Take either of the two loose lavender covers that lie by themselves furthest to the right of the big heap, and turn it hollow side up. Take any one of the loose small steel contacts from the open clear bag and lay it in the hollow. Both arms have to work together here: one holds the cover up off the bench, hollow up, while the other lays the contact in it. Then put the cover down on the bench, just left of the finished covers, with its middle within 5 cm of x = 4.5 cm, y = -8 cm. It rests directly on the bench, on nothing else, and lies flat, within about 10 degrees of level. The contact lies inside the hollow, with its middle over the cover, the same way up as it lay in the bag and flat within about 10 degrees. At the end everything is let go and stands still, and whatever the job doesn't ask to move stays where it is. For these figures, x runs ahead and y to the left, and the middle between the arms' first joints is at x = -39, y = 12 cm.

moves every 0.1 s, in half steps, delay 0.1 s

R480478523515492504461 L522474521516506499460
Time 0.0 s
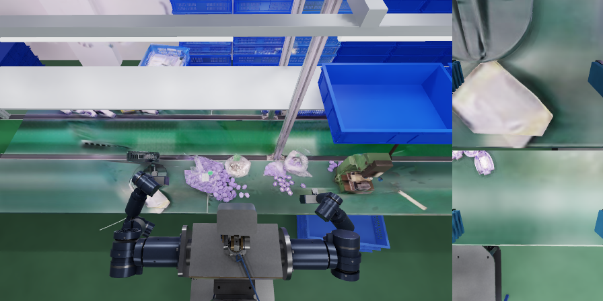C559 R610813355500595531600501500092e641793302 L399813381501595531600499499092e377793321

R464454545529486504461 L544444545532510497460
R461448553532484504479e520482510 L547438550536510495460
R459448555532484504495e522482504 L550436550536512495460e490494507
R461448553534484505500 L549438549535512496472e526508505
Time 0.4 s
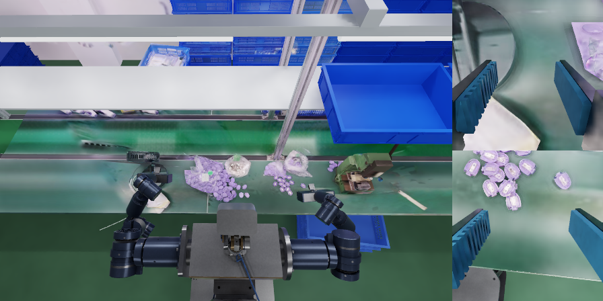C559 R601803365490585551599504512054e643792303 L409801391507584553599498490024e383794322

R459448552534484505500 L547436550535512496490
R459448552532484504500 L553436549536510495500
R459448552532484504500 L554436548536510492500e689526474
R478470529519490502500 L531464526519504492500e605508483
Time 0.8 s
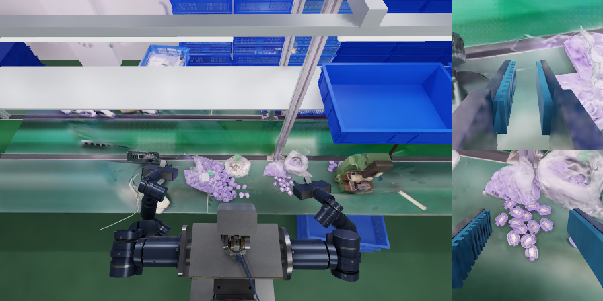C559 R591790377479568570597504526053e644791302 L419787402515566574598501480015e402799320

R496496505 L511490506505498494500
Re492506497 L502496501
Re491506498
hold
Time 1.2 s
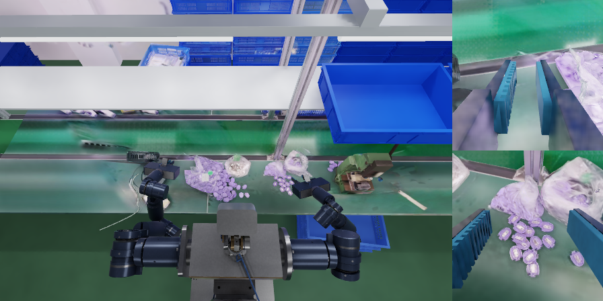C559 R591790378478568570596503527053e644792301 L420787402515565574598500480015e411799319

hold
R495504504e496502499
R476510512502496501500e493504502
R453520523502490501500e492504501
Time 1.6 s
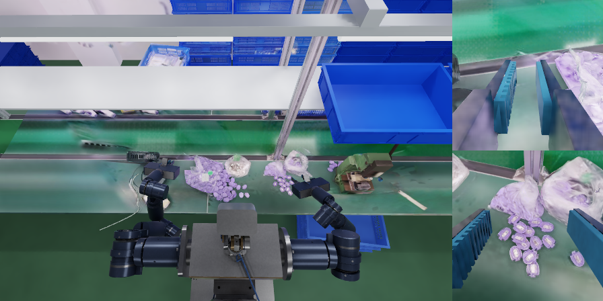C559 R589790379478567571596503528053e643792301 L420786402515565574598500481015e411799319

R433530533502486501500e488504506
R415540537503482502500e485506506
R400550537505478504500e484506505
R390556533506476505500e481506506
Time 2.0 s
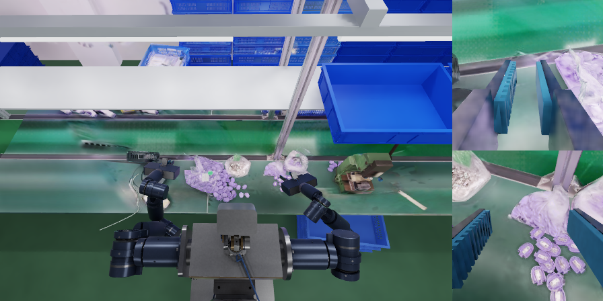C559 R572799387467565569591504540053e640793303 L420786402515565574598500481015e411799319

R388564526505474504500e480508507
R386570515506474502500e477508508
R388572506508474503500e478508506
R395572497508472503500e479506504
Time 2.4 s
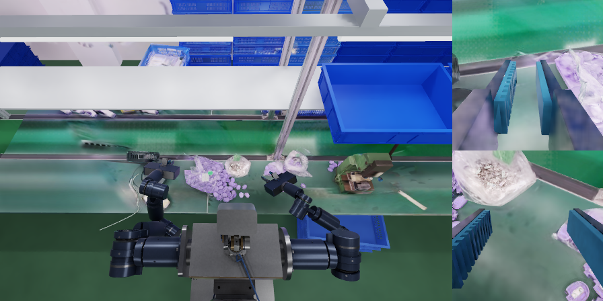C559 R544816390450560563580504560053e635794304 L420786402515565574598500481015e411799319

R404570485507474500500e479506504
R420562480507478500500e481506506
R433552480506480502500e485504504
R452538481504484501500e488504503
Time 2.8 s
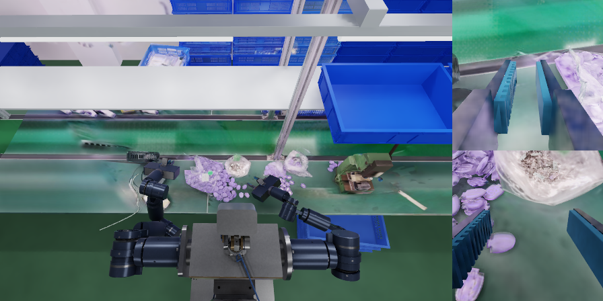C559 R529828387441557557570502571053e633795305 L420786402515565574598500481015e411799319

R471520488503492500500e492502501
R488508496e494502501
hold
hold
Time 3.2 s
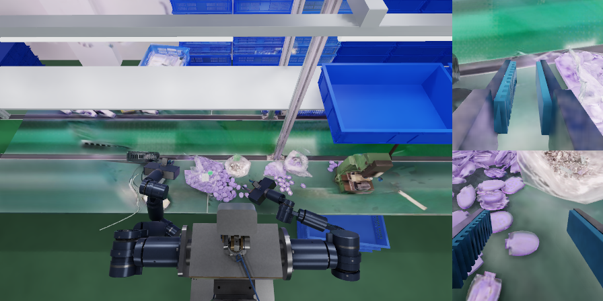C559 R526831385439557555568501574053e631795306 L420786402515565574598500481015e411799319

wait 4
R493510500500494500500e504494511
R481534498500486500500e513480530
R482550504500482500500e516470542
R492540507500486500500e513474532
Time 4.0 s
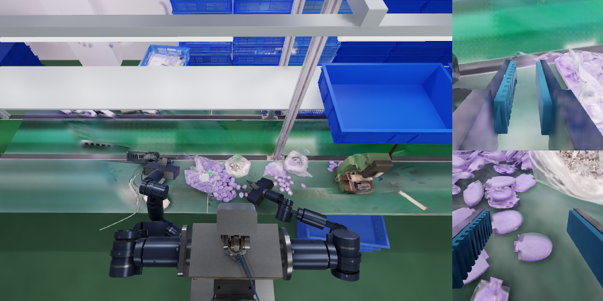C559 R522836385434556550561501579053e632793309 L420786402515565574598500481015e411799319

R501516506500494500500e506488515
R502504501
hold
hold
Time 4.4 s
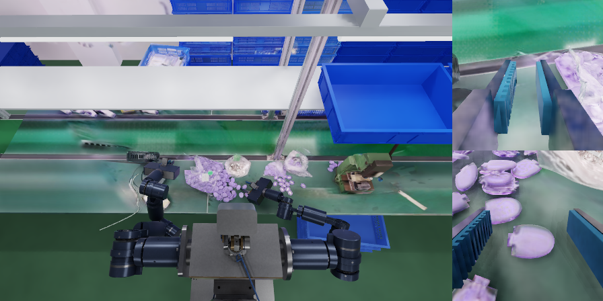C559 R522839386433556548559501581053e634791312 L420786402515565574598500481015e411799319

hold
R503500500500500500483
R504502501500500500483
R503502500500500500494
R500502500e508488513
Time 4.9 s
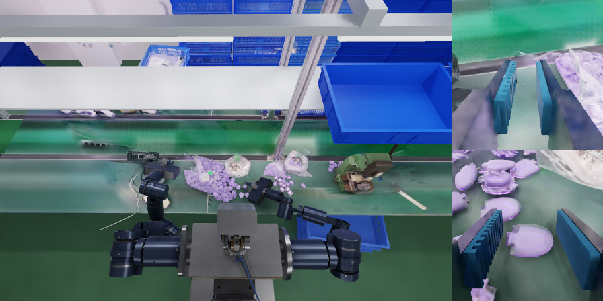C559 R522839386433556548559501581036e634791313 L420786402515565574598500481015e411799319

R499504502e505486516
R499504502
R499504502
R499504502
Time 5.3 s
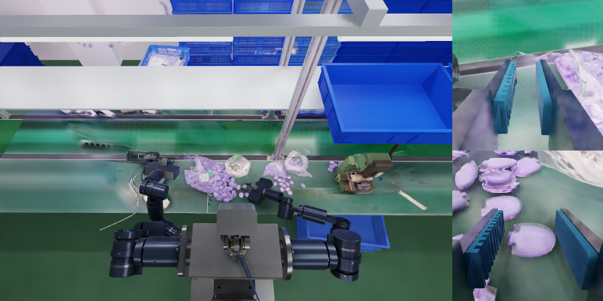C559 R522840386433556548559501581036e635789314 L420786402515565574598500481015e411799319

R499504502
R498504499
R497504500
R500500500
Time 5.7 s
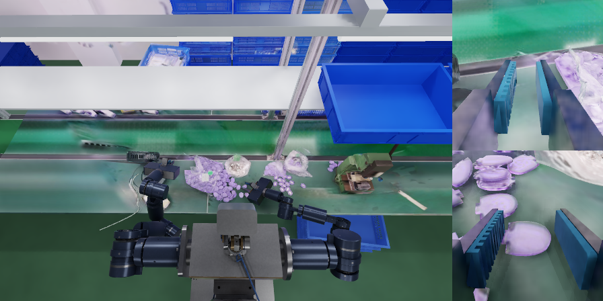C559 R522840387433556548559500581035e634789314 L420786402515565574598500481015e411799319

R500500500
hold
R500498500
R501498498
hold
L509506504e501500498
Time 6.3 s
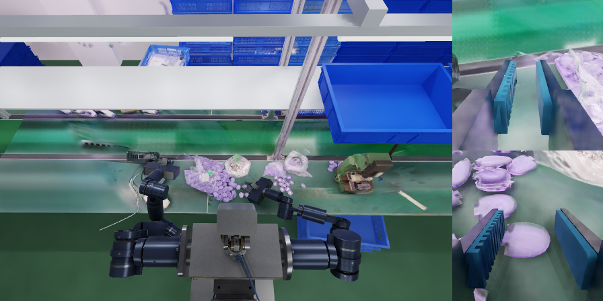C559 R522840387433556548559500581035e634789314 L420786402515565574598500481015e411800318

L535520516499504502500e506504492
L573540529496508502500e514508485
L608558533496510502500e521510478
L640574530498514503500e526514469
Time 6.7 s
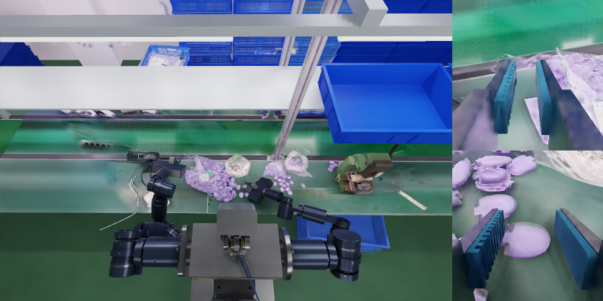C559 R522840387433556548559500581035e634789314 L434794408518566573597500476015e413801316

L661586518500518503500e526514465
L678594498502522501500e529514462
L681592478502524501500e530510463
L674586460502526501500e528508466
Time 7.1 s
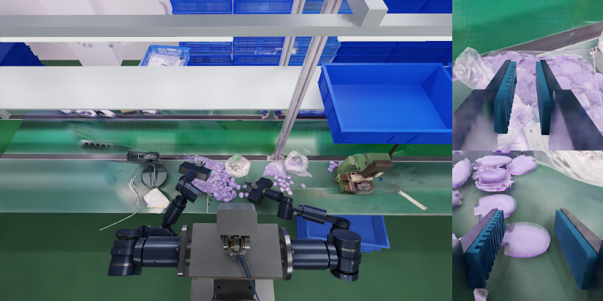C559 R522840387433556548559500581035e634789314 L472813409528566570592502461015e419803309

L650568452502524497500e523506470
L617556453502520497500e516506475
L568532469501512498500e511502486
L527512488e505500494
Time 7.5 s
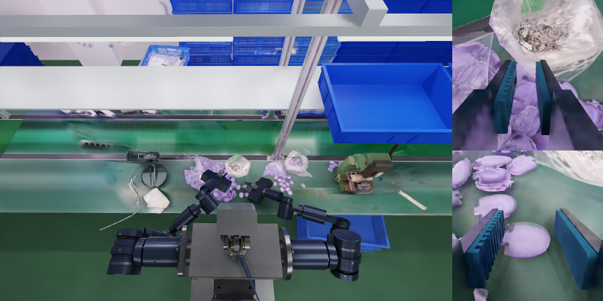C559 R522840387433556548559500581035e634789314 L497826400538565566586501448015e423805304

L504500498
hold
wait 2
L506504505500502500500e501498506
L522514521500510503500e498492526
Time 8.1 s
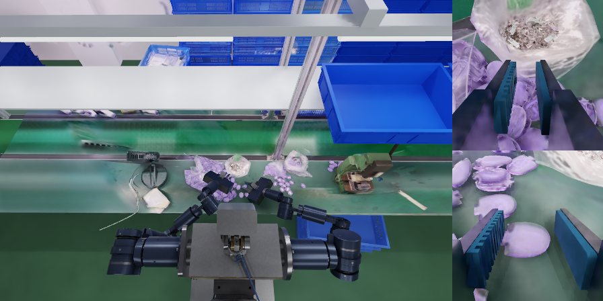C559 R522840387433556548559500581035e634789314 L498826399539565565585501448015e423804305

L535524541502518504500e493482550
L536530559500520503500e491474566
L530528570500520500500e491466573
L519522574500516500500e491462573
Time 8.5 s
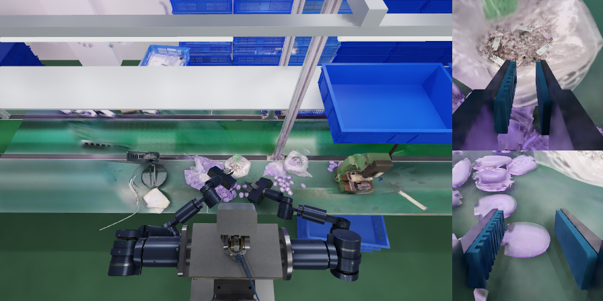C559 R522840387433556548559500581035e634789314 L506833412548566558576502435014e422798317

L509512574500510497500e493460567
L502504564499506494500e493466552
L497500540e494480531
L496500515e497492510
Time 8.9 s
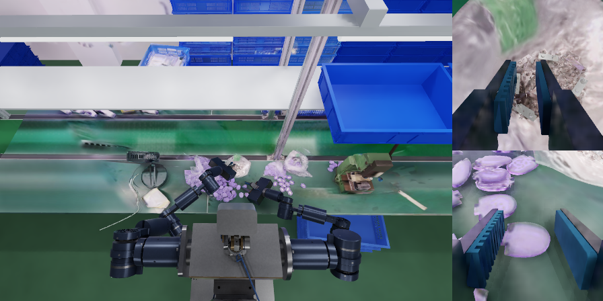C559 R522840387433556548559500581035e634789314 L507834423552565556573500432014e421793326

hold
hold
hold
hold
L497500500500500500493
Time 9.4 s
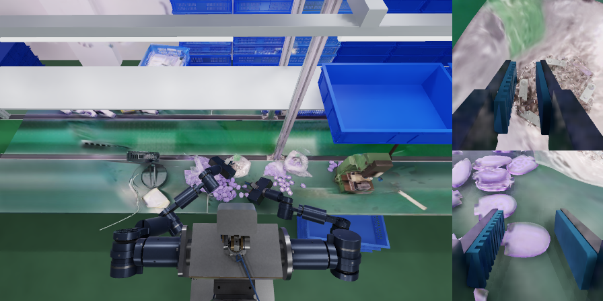C559 R522840387433556548559500581035e634789314 L507834423552565556573500432014e421792327

L497502500500500500493
L496502499
L496502499
L500504500
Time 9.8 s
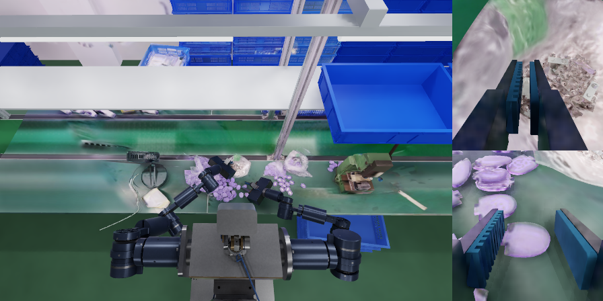C559 R522840387433556548559500581035e634789314 L506834424552565556573501432006e420792327

L502504501
L500504500
L500504500
L502504501
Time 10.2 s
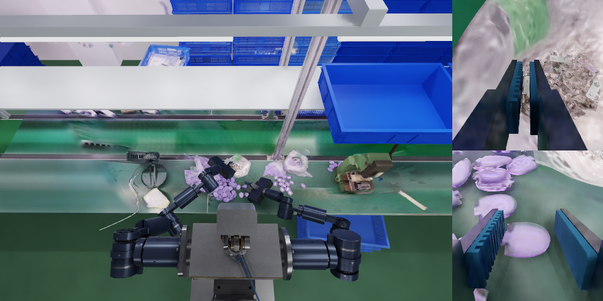C559 R522840387433556548559500581035e634789314 L506835424552565556573501432006e420792327

L500504503
L500504503
L502504501
L502504501
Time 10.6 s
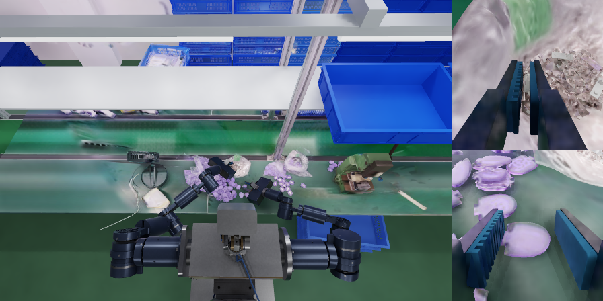C559 R522840387433556548559500581035e634789314 L506837424552565556573500432006e420792328

L500504500e492498507
L500500500
L500500500
hold
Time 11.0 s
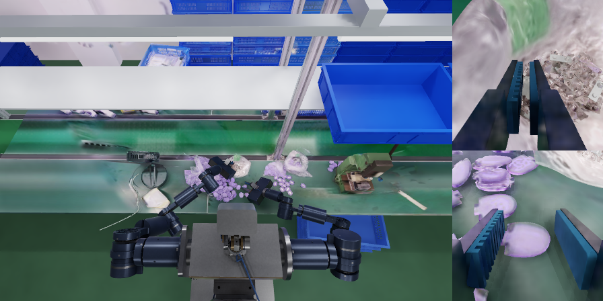C559 R522840387433556548559500581035e634789314 L507837424552565556573500432006e420792328

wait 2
L500502500
R502500501500500500480 L500502500500500500495
R502500501500500500480 L500502500500500500495
R500500500500500500489
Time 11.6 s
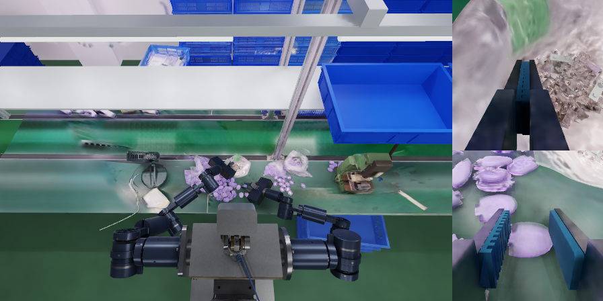C559 R522840387433556548559501581027e634790314 L507837424552565556573500432000e420792328

R500500500500500500489
R500500500500500500489
R502486501493510512490 L502486494
R503472500488520523490 L504472488500502500500
R502474497485522526490 L505466486500504500500
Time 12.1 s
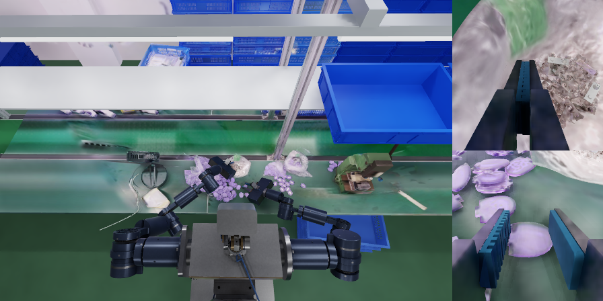C559 R523838387432553551564510576027e634792310 L507834423552564556573500431000e420792328

R501472498484522528490 L505468486500504500500
R502472497484522528490 L504470488500504500500
R502472497487520528490 L504470488500504500500
R502472497486520529490 L505468486500504500500
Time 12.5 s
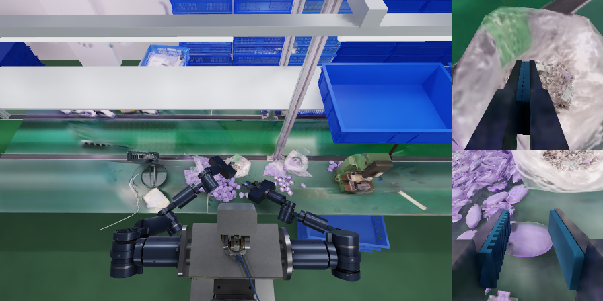C559 R524832387431545556571532562027e632798299 L508828420554565554571500429000e419792329

R502472497484520531490 L505468486500504500500
R501472498486518529490 L504468488502504501500
R501472498486516529490 L504470488502504501500
R502472497484516531490 L505470486500504500500
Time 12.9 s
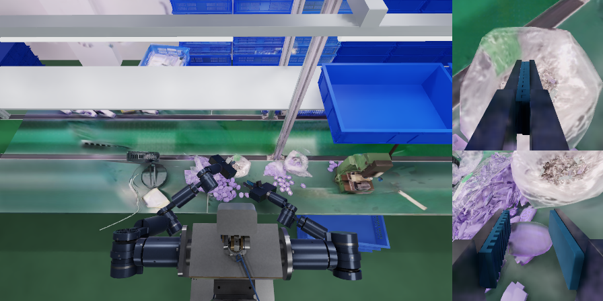C559 R525825386430534562568558545027e627803288 L509820417556565552569500427000e418791330

R502472497483516532490 L505468486500504500500
R501472498483516532490 L505468486500504500500
R501474498484516531490 L504468488500504500500
R501472496486514532490 L504466488500504500500
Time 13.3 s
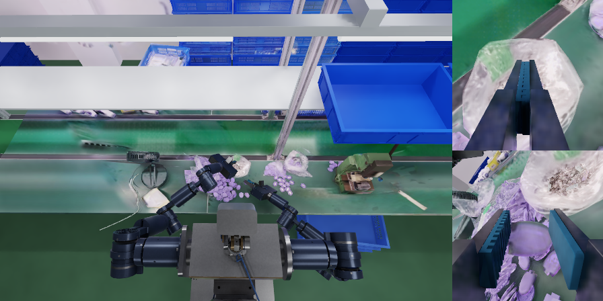C559 R525819386430526567558575531027e622805280 L510814414557565551567500426000e418790331

R501472496485514534490 L505466486500504500500
R501472498485512534490 L505468486502504501500
R500472497486510535490 L505468486502504501500
R501474496486510535490 L504468488500504500500
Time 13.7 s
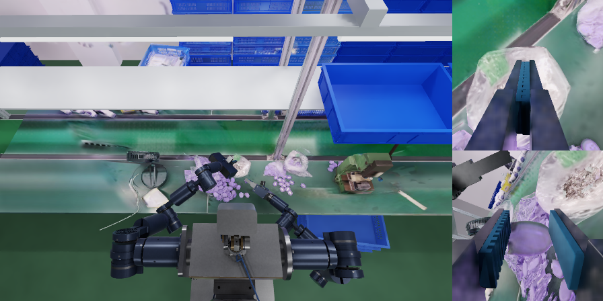C559 R525813386431515571539590518027e616807272 L510807411558565550565501424000e419789333

R501474496485510534490 L504470488
R500472497486510535490 L505468486500504500500
R500472497486508535490 L505466486
R500472497485508536490 L505466486500504500500
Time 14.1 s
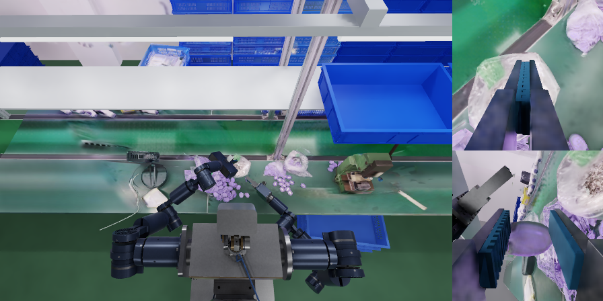C559 R526807385433505574515599506027e611807266 L511800409559565548563500422000e419786335

R500472497486506535490 L505468486500506500500
R500472497488506536490 L505466486
R500472497488506536490 L505466486500504500500e515492504
R498472496487504538490 L505468486
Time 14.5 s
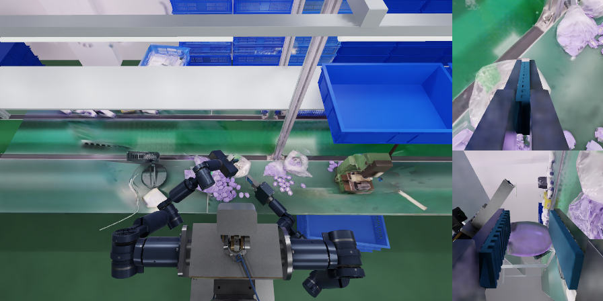C559 R526800385437495577487599496027e608807263 L512793405560565546560500420000e421784337

R500472497488502539490 L507466488501504498500
R498472499490500537490 L505466486
R497472498489500534490 L504468488500504500500
R497472498489500534490 L504468488
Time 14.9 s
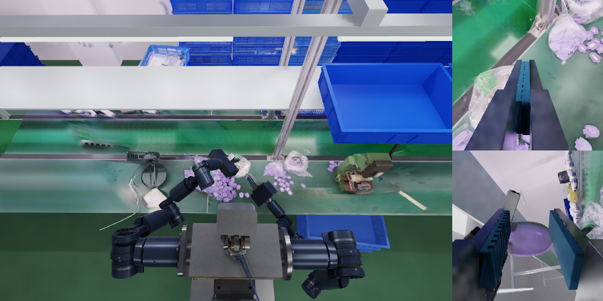C559 R526794384442483579456589487027e607807263 L514785402562565544558500419000e423781339

R497472498490500537490 L505466486500504500500
R497470498491498538490 L505466486
R497470498491496538490 L507466488500504500500
R497470498492496537490 L507466488502504501500e497476520
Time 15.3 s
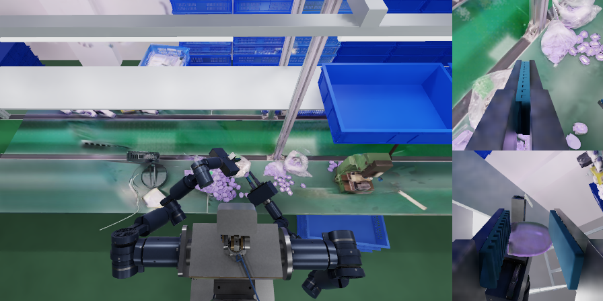C559 R525788384446473580435574481027e607807265 L515779400563565543556500417000e424778341

R497470498494496535490 L505466486502504501500e494476521
R497470498492494537490 L502468487500504500500
R497470498492492537490 L504466488500504500500
R494468498494492535490 L505466486500504500500
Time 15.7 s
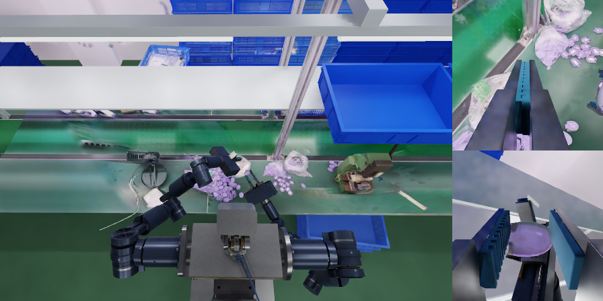C559 R524781383451463579418551474027e607807269 L515772397564565541554501416000e425773344

R494468498495492536490 L505468486501504498500
R497468498495490536490 L505468486e495474516
R497466498496488535490 L505466486500504500500e494470521
R494466498496488535490 L504466488
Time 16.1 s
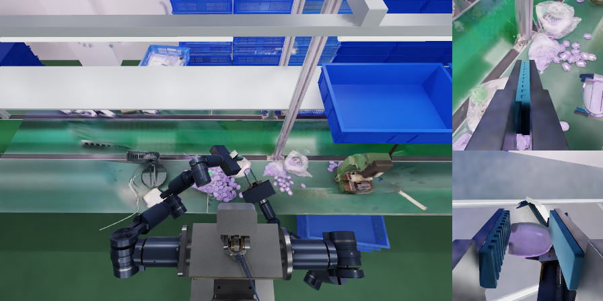C559 R523774382457453577410526465027e607807275 L517765394566564539551500414000e426769347

R494466498496488535490 L504466488500504500500
R494464498499486534490 L507468488
R494464498499486534490 L505468486500504500500
R498480499500492520490 L503480492e490478513
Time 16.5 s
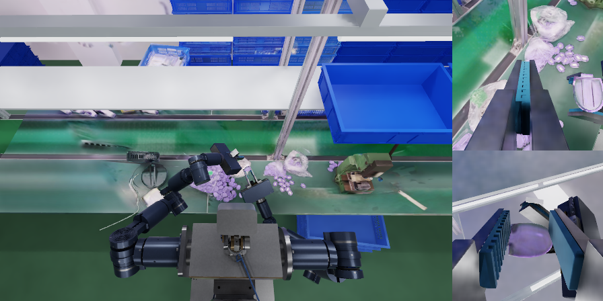C559 R522768382463444574411501455027e606807281 L518758391566565537549500413000e427764349

R500494500 L500494500e487488510
hold
hold
hold
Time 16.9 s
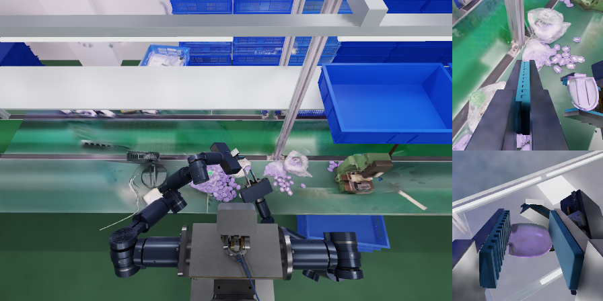C559 R522767382463443573411499455027e603807284 L518757391567565537549500413000e426762350

R486494522e482498517
R458476563e451492553
R453466570e445488561
R476478532e474494528
R494494508
